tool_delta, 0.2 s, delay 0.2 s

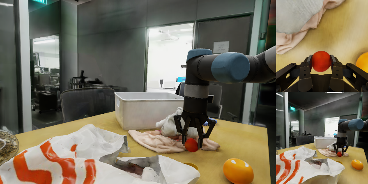R 192 231 569, 0 100 0, 87 0 -50, 37. Camera 301, 1 12 99, 100 -4 0

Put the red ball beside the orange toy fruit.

R441552446500500523463
